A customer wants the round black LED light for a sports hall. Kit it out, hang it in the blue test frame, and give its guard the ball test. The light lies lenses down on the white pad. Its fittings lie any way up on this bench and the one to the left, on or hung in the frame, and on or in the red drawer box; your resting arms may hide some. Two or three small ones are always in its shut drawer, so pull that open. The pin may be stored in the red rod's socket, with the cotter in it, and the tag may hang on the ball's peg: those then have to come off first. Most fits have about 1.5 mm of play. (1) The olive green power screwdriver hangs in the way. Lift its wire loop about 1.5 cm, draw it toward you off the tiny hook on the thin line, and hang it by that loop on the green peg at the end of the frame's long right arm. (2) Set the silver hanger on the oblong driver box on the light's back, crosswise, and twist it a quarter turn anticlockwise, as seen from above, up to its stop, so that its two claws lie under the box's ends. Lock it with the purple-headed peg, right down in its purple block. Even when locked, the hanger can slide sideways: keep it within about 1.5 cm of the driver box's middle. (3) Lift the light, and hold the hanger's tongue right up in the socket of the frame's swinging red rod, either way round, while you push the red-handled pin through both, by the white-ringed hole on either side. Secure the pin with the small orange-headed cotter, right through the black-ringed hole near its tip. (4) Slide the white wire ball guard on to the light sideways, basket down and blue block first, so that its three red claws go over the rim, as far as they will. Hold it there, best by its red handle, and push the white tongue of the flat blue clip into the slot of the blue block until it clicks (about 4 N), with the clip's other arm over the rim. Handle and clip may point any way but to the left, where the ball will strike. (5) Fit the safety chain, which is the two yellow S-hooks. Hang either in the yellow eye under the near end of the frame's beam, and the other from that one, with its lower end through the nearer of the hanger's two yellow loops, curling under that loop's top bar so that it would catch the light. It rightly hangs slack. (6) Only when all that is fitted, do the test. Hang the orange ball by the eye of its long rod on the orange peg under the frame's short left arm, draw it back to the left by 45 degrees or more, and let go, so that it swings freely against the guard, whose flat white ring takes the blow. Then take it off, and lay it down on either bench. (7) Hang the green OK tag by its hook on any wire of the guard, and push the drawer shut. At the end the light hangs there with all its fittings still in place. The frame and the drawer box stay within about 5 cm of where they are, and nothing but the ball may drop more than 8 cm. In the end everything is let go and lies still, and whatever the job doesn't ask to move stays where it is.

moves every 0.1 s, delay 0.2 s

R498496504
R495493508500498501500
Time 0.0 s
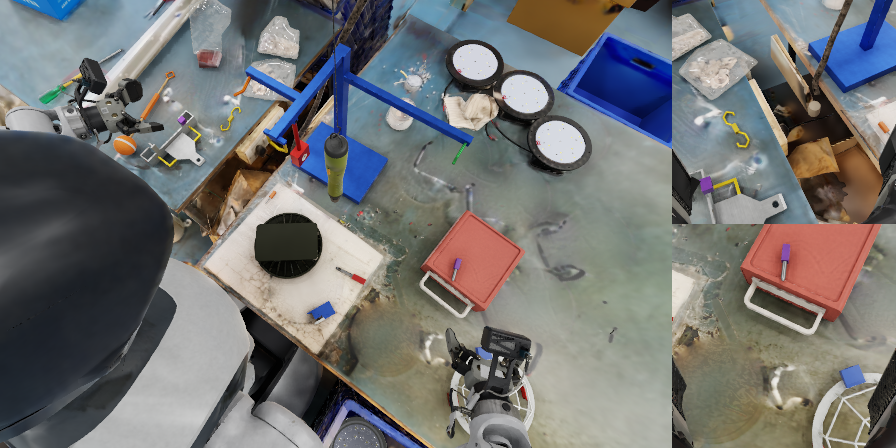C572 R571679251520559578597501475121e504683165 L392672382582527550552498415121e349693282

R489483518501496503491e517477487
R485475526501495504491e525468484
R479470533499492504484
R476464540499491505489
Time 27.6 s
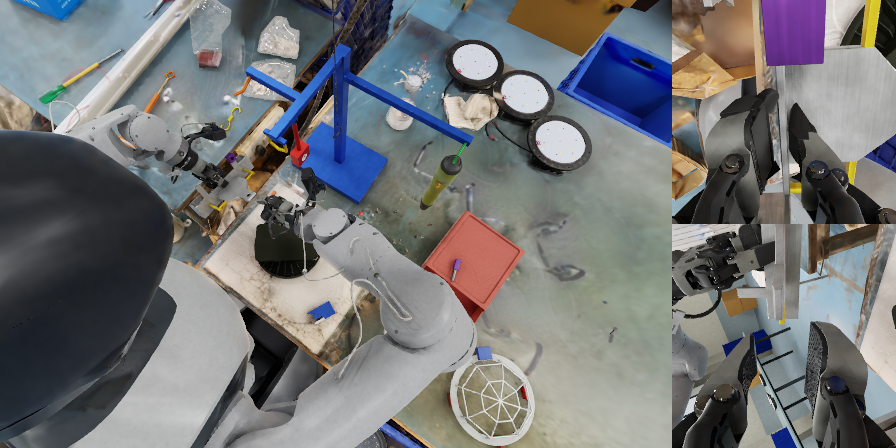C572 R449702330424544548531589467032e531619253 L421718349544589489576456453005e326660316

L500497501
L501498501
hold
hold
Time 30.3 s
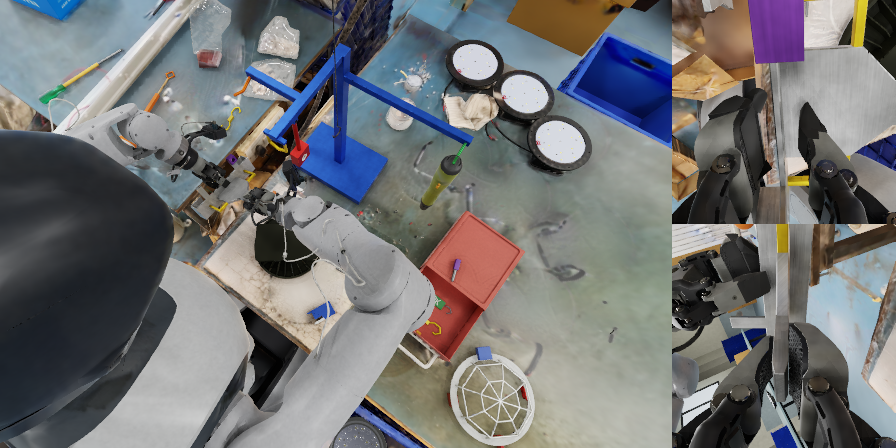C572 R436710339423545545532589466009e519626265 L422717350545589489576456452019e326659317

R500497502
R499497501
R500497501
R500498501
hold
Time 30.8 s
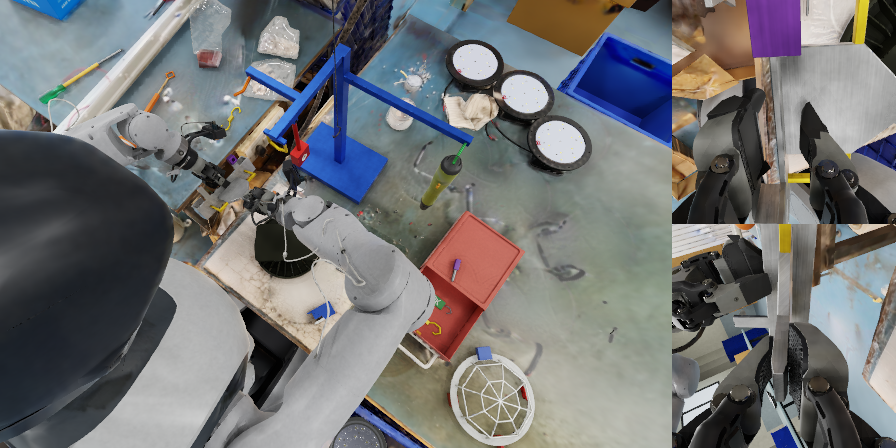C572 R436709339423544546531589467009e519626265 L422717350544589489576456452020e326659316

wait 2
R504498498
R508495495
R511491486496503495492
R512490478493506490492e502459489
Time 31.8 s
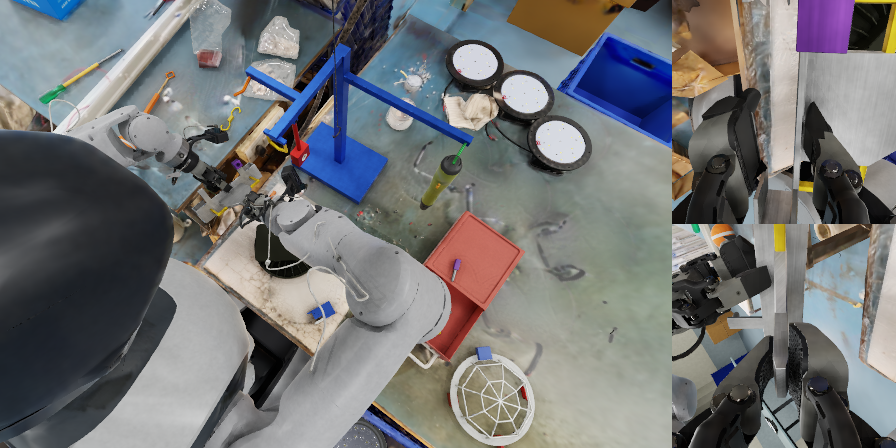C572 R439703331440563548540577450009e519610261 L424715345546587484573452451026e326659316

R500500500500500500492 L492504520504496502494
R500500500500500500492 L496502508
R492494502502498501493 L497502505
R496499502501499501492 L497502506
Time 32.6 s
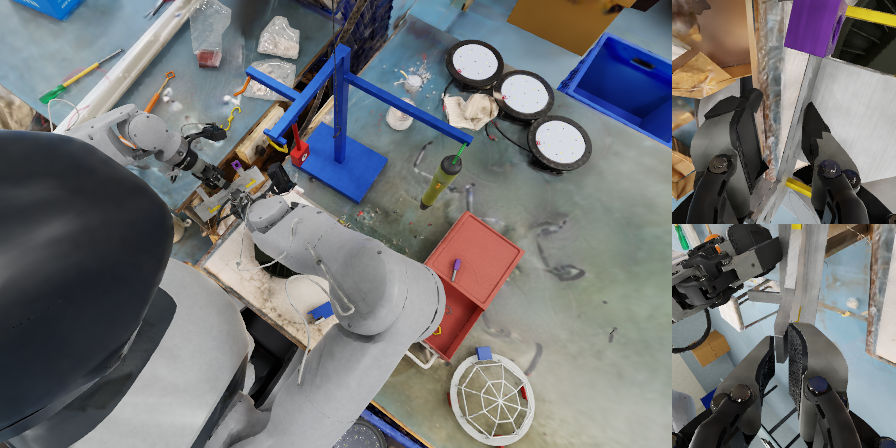C572 R434697331445567550542574448008e515601261 L422717349545588487575455451022e325659316

L499501504
L499500503500501499500
L499500502499502497500
L500499501496505493500
L501498500494508490500
L502497499494508490500e500498502
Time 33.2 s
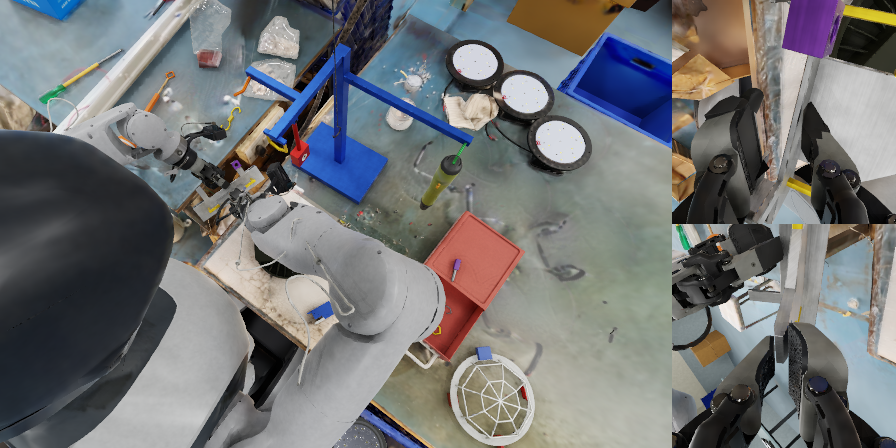C572 R434697331444566550542574448008e515601261 L422716349547587484572452449022e325659316

L503497498494508490500e501496504
L501497498494508490505
L501497497494508490505
L502498498496505493500
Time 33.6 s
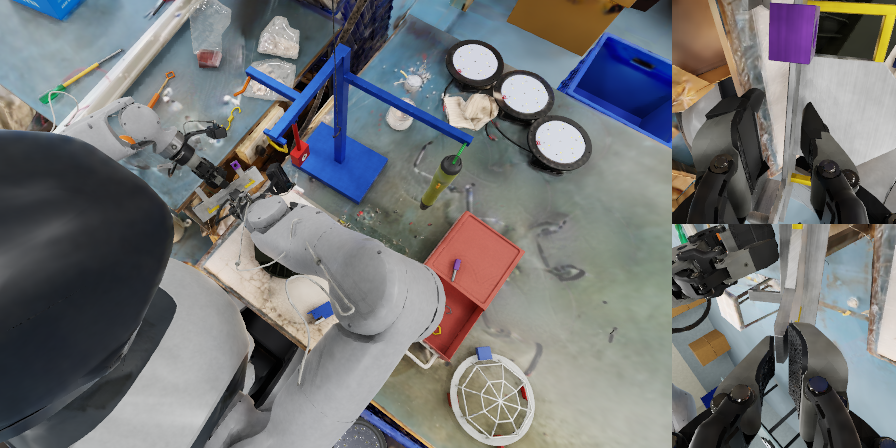C572 R434697330444567550542574448008e515601261 L422715348557577471557438446022e326659317

L502498499497503495500e501494507
L502498498498502497500e499491506
hold
L502499499
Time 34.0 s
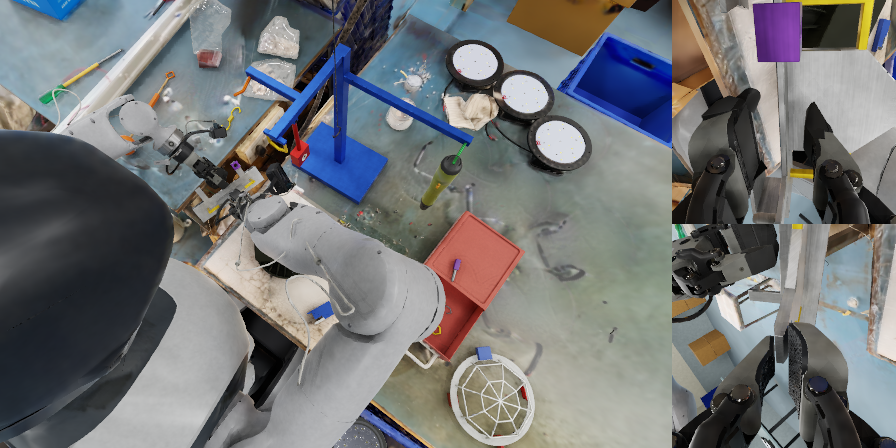C572 R434697330444567550542574448008e515601261 L422715348561570463548430446025e327659318

L502498499
L501498499
hold
hold
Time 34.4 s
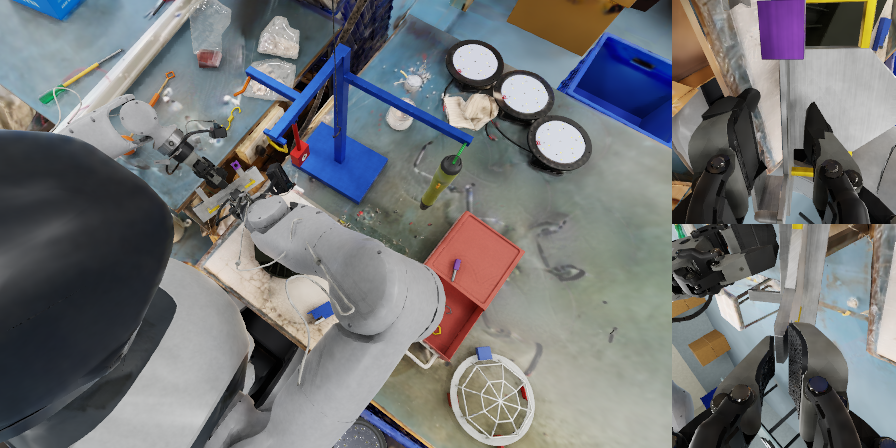C572 R434697330444567550542574448008e515601261 L422715348561570463548430447025e327659318

hold
L502502497499501498500
L503504495497500497500
L504507494495500496500
L504509492494500495500e502502501
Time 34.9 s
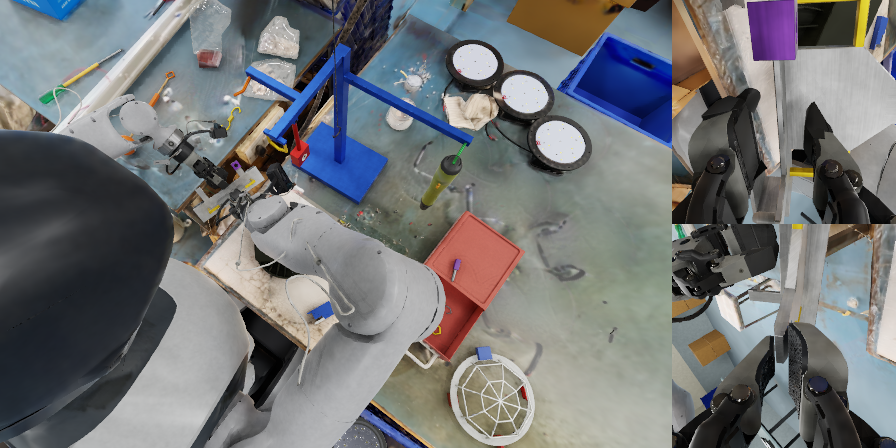C572 R434697330444567550542574448008e515601261 L423715347562568462546429447025e327659318

L504508493495499496500e501499502
L501507495496500497500
L501503498498500498475
L501502499499500500475
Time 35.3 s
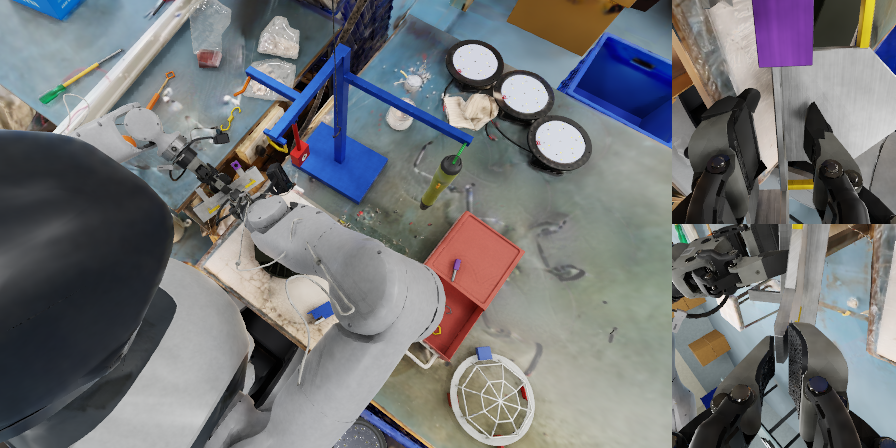C572 R434697330444567550542574448008e515601261 L424717344566562457541422452025e328660318

L501500500500500500487
hold
hold
hold
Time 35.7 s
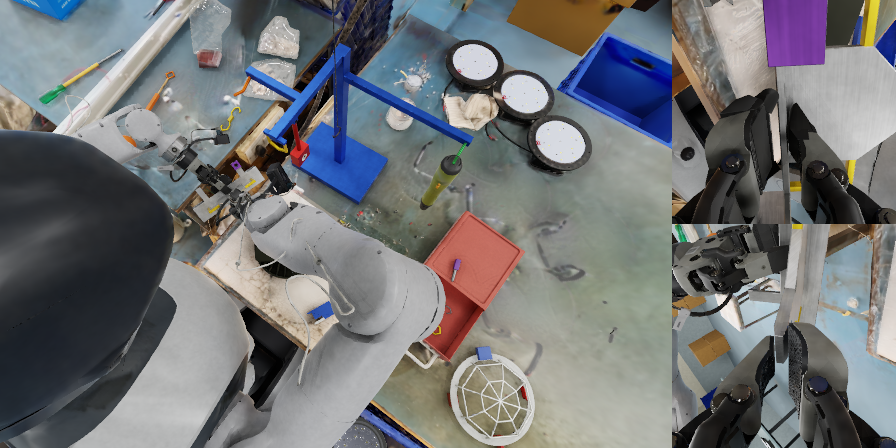C572 R434697330444567550542574448008e515601261 L424718344567561457540422453005e328661318

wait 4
R500500500500500501518
R500500500500500501518
R501500499500500500514
R500501498
hold
hold
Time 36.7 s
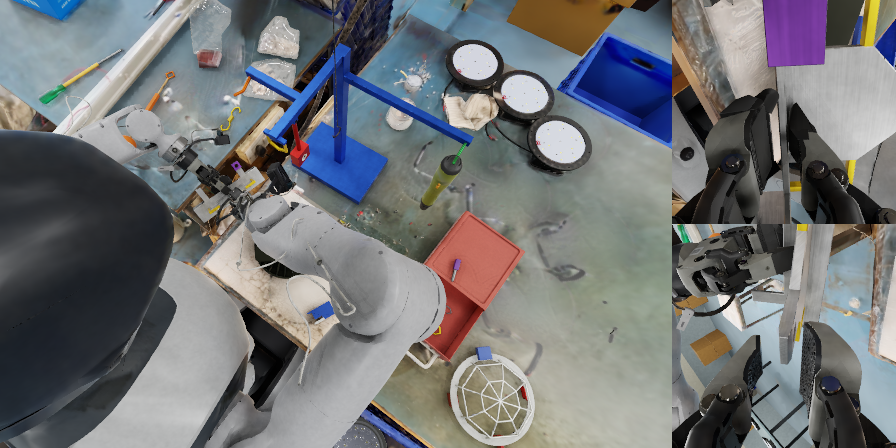C572 R434697331444566550542575448025e515602261 L425718344567560456540422453005e328661318

hold
R499504502498500497500
R498507505497501494500
R496507509497502493500
R494509509496503492500
R494507508496502493500
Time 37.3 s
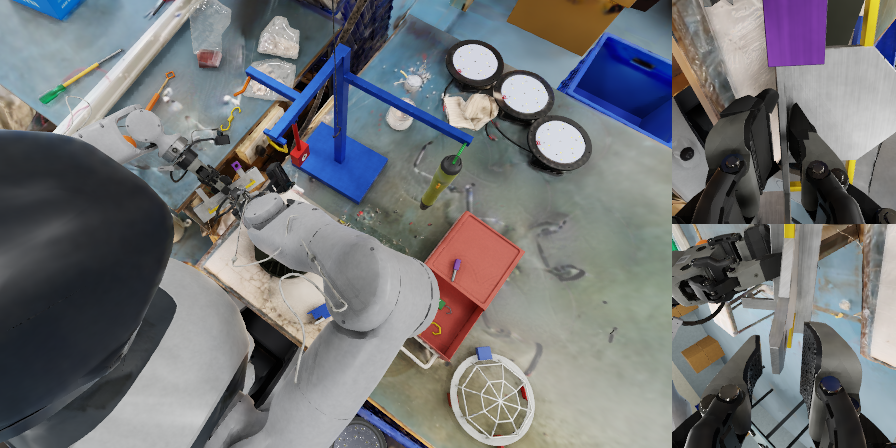C572 R434699331449571548545570445025e512601262 L425718344567560456540422453005e328661318

R494505506497501494500
R497502504499501497475
R497499502501500499475
R499499501501500500487
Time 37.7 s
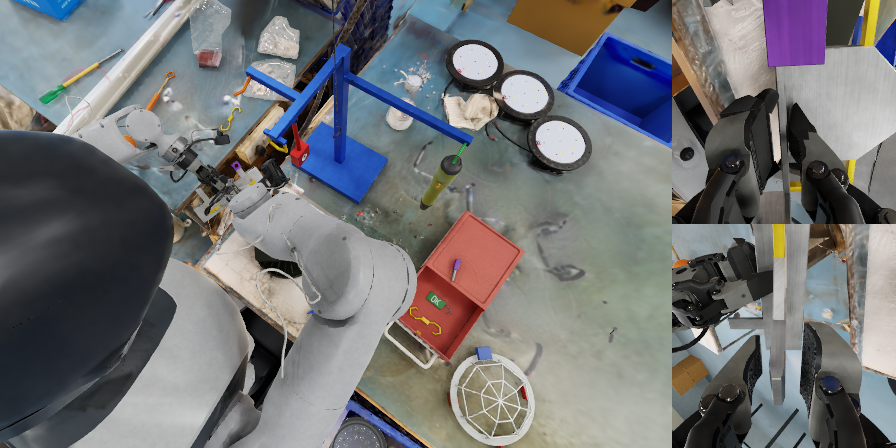C572 R433703334457578545549562439019e506601266 L425718344567560456540422453005e328661318

R499499501500500500492
R499499501500499500492
R499499501500499500492
hold
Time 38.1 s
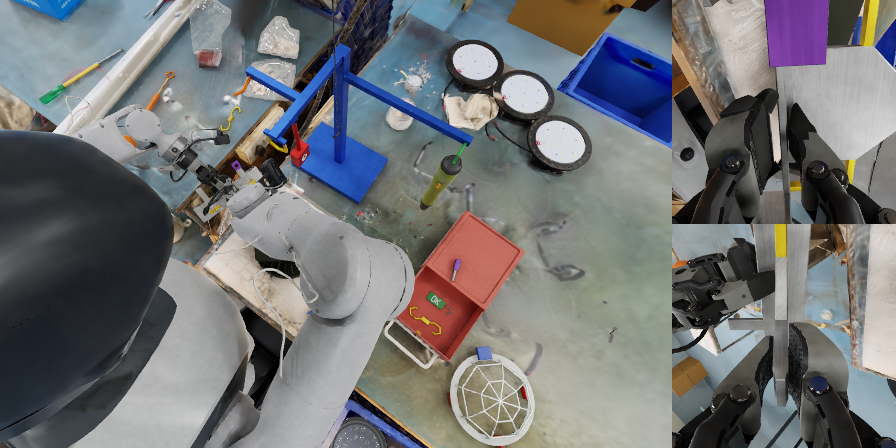C572 R432703334457578546549562439009e506601266 L425718344567560457540422453005e328661318

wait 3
L500500500500500500520
L500500500500500500520
L500501500500500500515
L499502500
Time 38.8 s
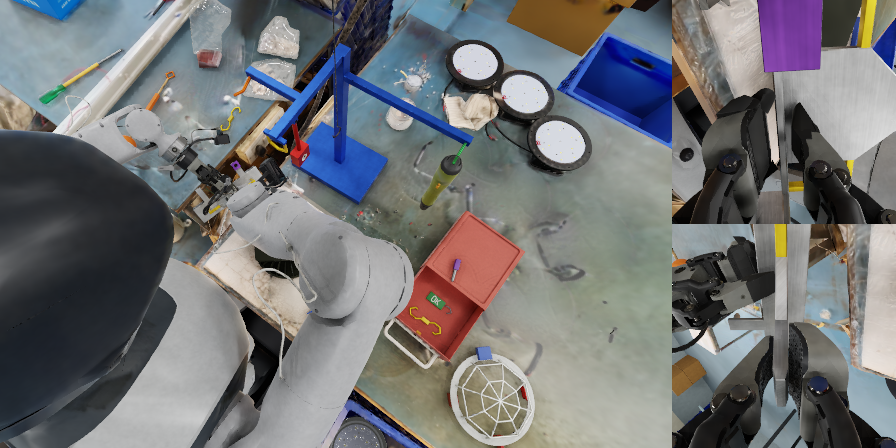C572 R432703334457578545550562440009e505601266 L425718344567560456540421453015e328661318

L499502500
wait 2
L496497502
L492493505
L481484512
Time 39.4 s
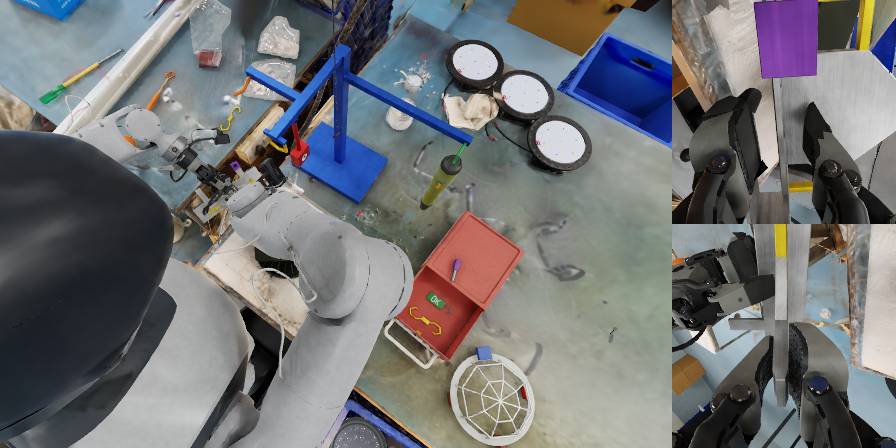C572 R432703334457578545550562440009e505601266 L425718344567560456540421453024e328660318

L474478516
L474479518e488466507
L476482515e491466508
L482489510
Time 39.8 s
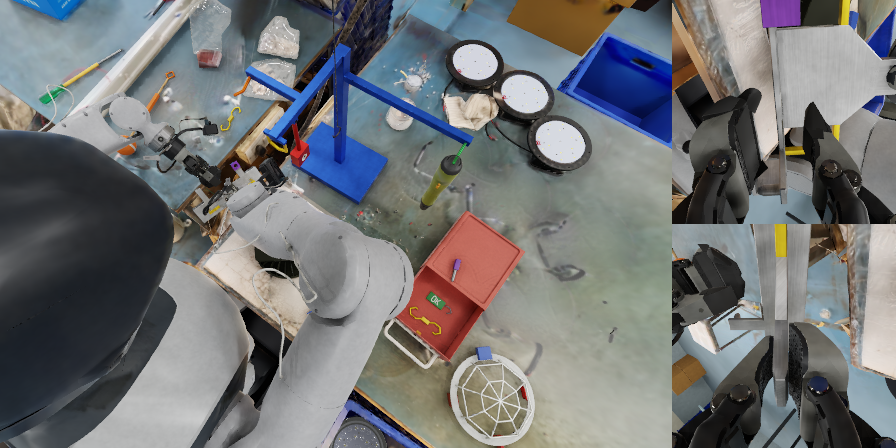C572 R432703334457578545550562440009e505601266 L418710349568559456539421453024e325655319

L489493506
L495497502
L497499501e499492502
Le499494502
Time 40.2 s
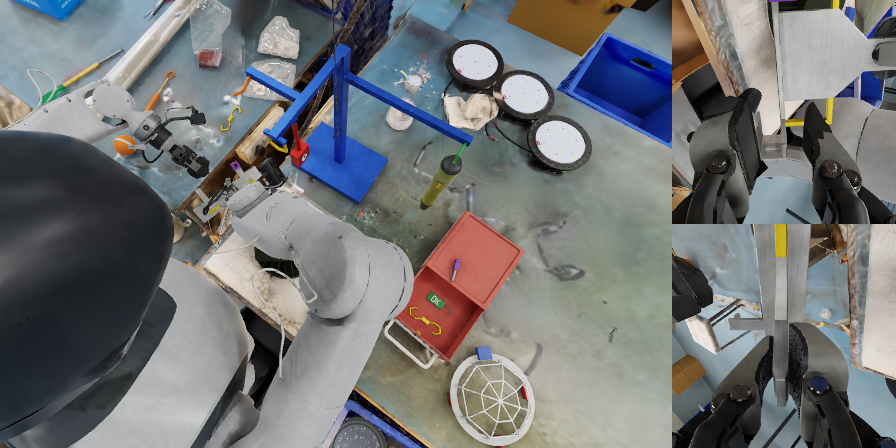C572 R432703334457578545550562440009e505601266 L412706352567560457540421453024e323646321

hold
hold
hold
R502497495498499498492
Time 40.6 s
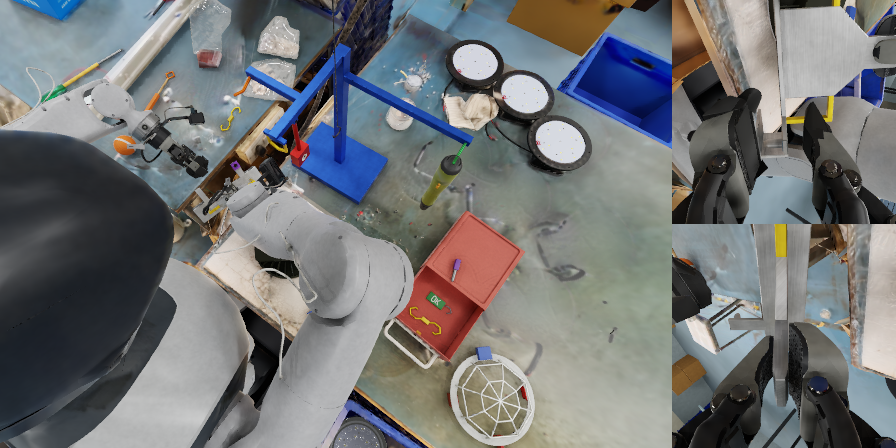C572 R432703334457578545550562440009e505600266 L411706352567560456540421453024e323645321

R504495490496498495492
R507487477492494488492
R509482466487491483492
R515480463487485480492
R523482465487480478492e485475487
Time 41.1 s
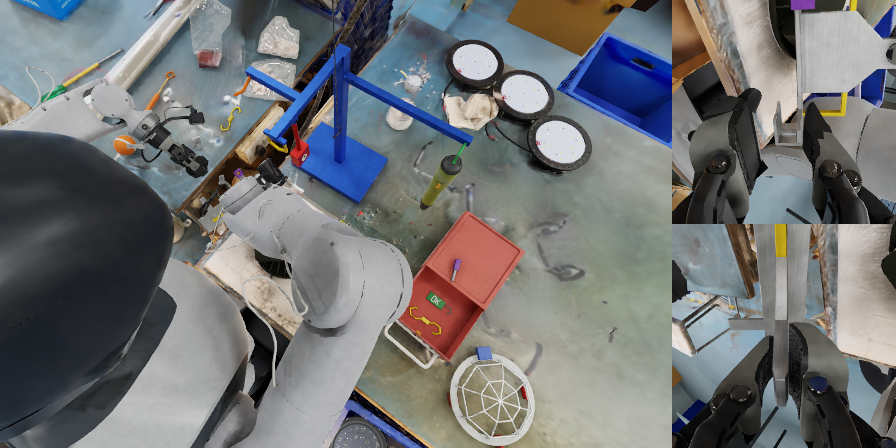C572 R435700327465587534560549437009e503595263 L411706353567560457540421453024e323645321

R534492476490474480492e493488493
R537501486493470484492
R541510492495472486492
R539513496496473489492
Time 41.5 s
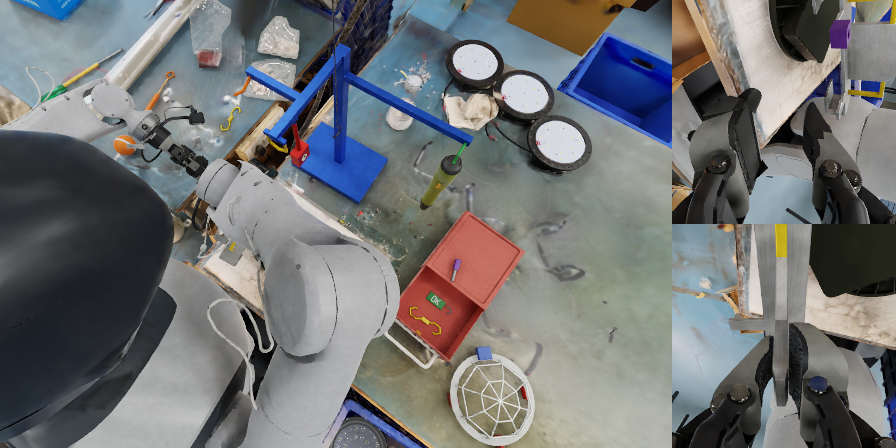C572 R445695314484598510589519458009e498586259 L411706353567560456540421453024e323645321

R533511497497478492492
R528510497497483493492e504505503
R519507498498489495492e507506503
R511506498498494498492
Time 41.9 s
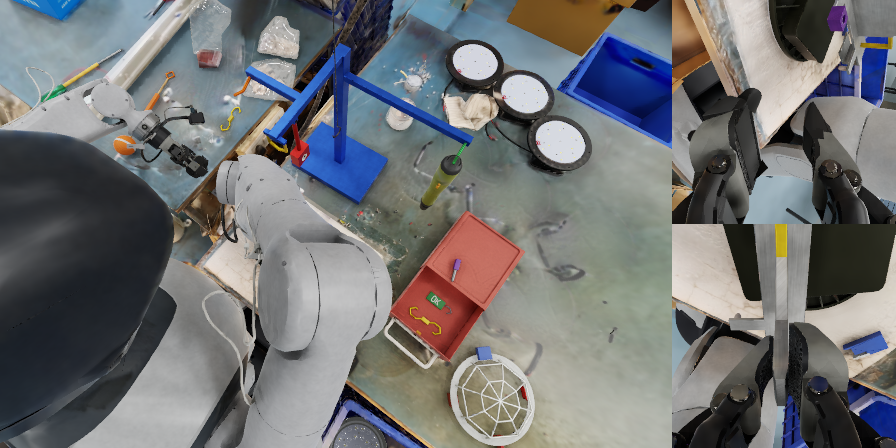C572 R459699312496600502600504494009e496586259 L411706352567560456540421453024e323645321

R506503498
R504502499
R502502498
R502502498
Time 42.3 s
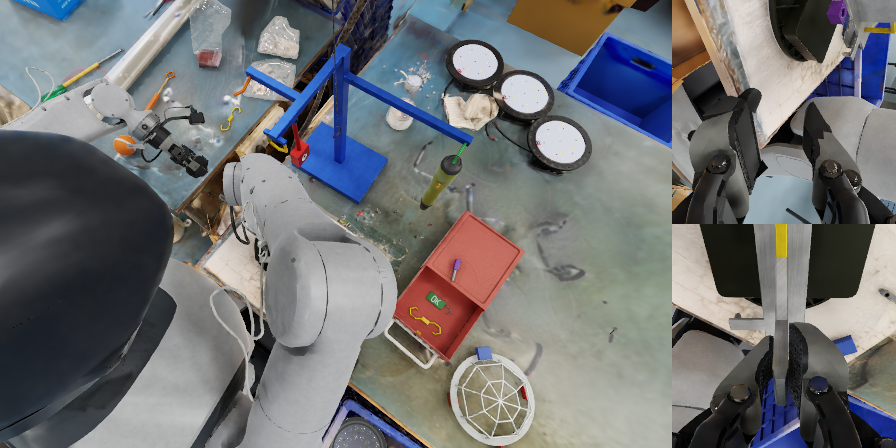C572 R463700312499600501600501503009e498587260 L411706352567560456540421453024e323645321

R502502498
R502502498
R501501499
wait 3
R500502499
R500504498
R500505497
R500505498
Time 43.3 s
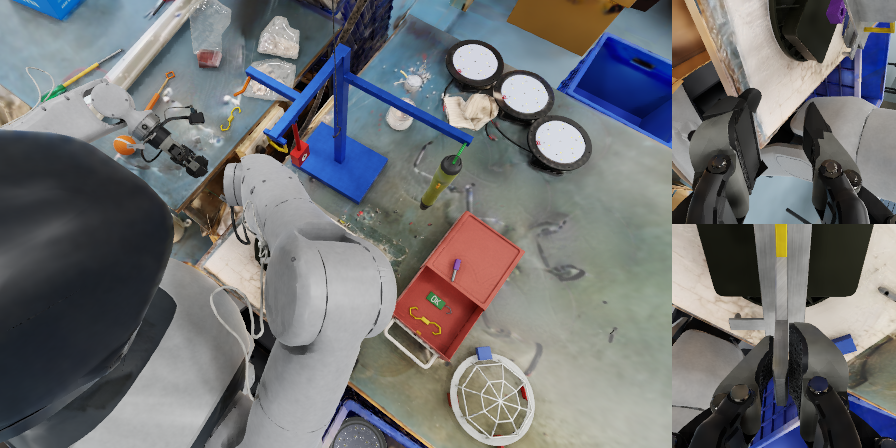C572 R464701311500600500600500503009e498587260 L411706352567560456540421453024e323645321

R500504499e508506502
R500504499e509507502
R498504499
R498505500
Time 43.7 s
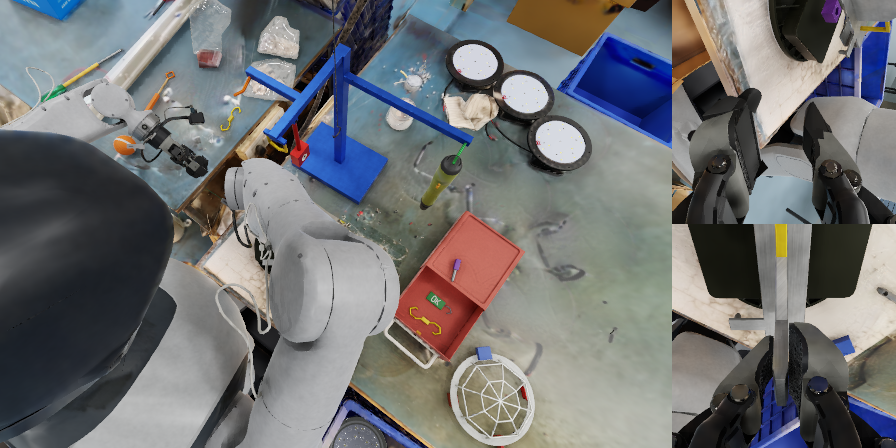C572 R464703310501600500600499503009e499589261 L411706352567560456540421453024e323645321

R499505501
R500505501
R500505501
R500505501e507508503
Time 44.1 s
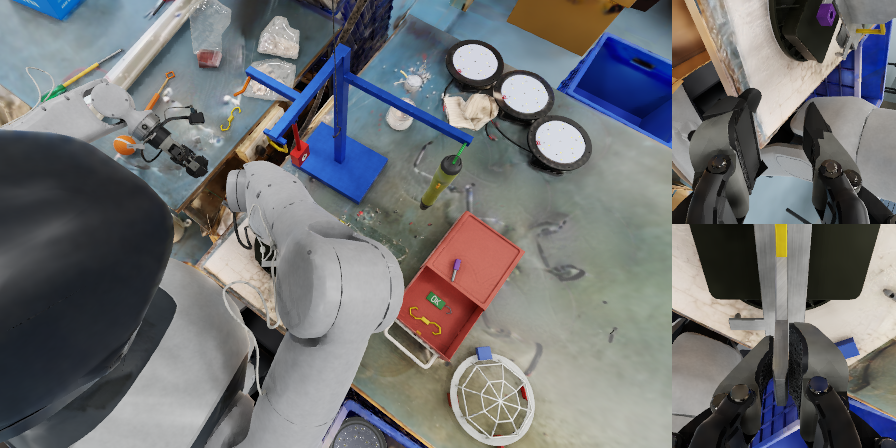C572 R464705310500600500600500503009e500591262 L411706352567560456540421453024e323645321

R500505501e508509503
R498504501
R498504501
R499504502
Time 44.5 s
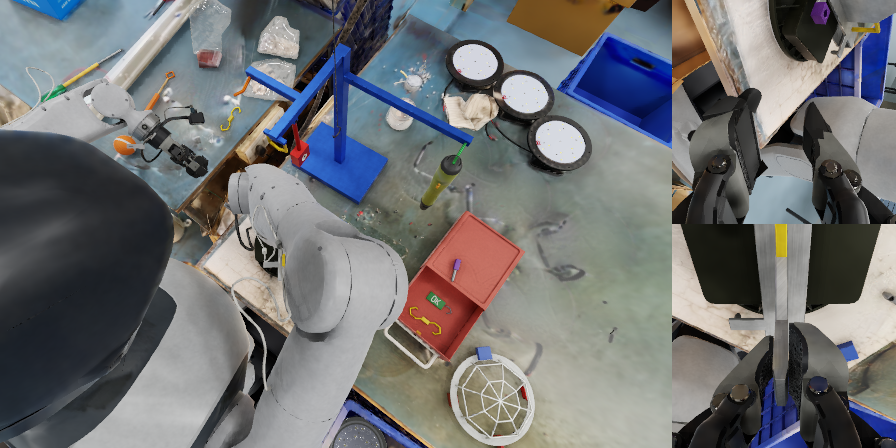C572 R464707309500600500600500503009e502593263 L411706353567560456540421453024e323645321

R500505501
R500505501
R500505501
R500505501e506508502
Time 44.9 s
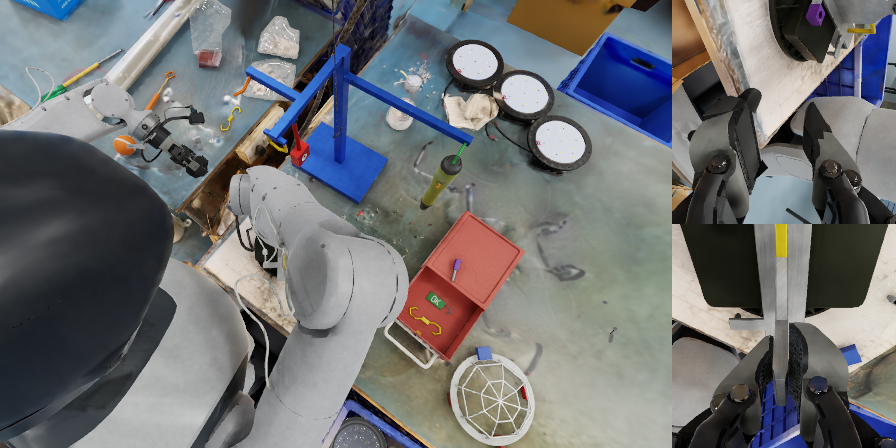C572 R464709309500600500600500503009e502594264 L411706353567560456540421453024e323645321

R500505501e506508502
R498505500
R499504499
R500500500
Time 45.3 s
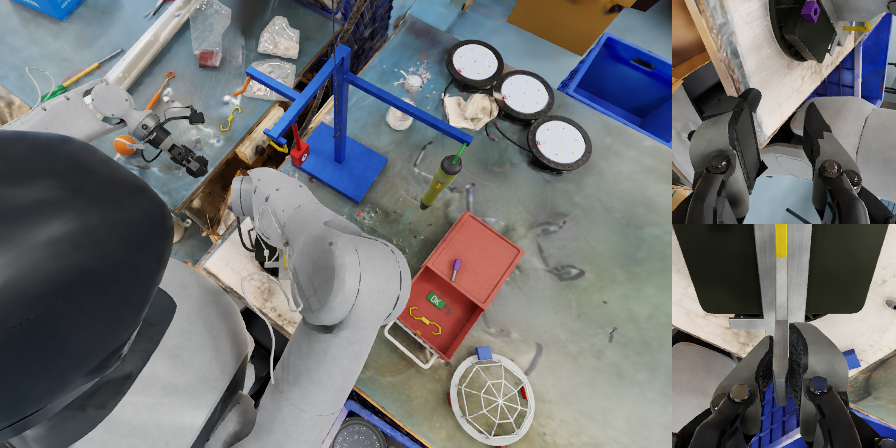C572 R464711310500600500600500503009e504596264 L411706353567560456540421453024e323645321

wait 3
R500501500500500500514
R500501500500500500505
hold
hold
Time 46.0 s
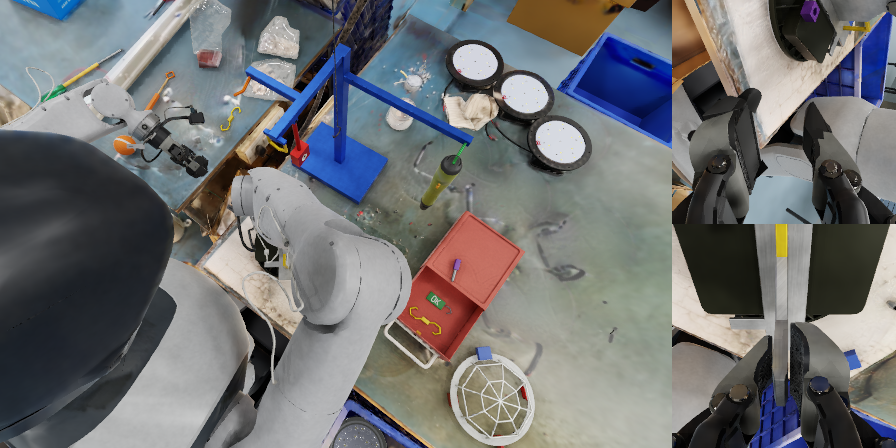C572 R464711310500600500600500503013e504597264 L411706353567560456540421453024e323645321

hold
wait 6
R500500500500497500500
R499500500500493500500
R500499500500486500500
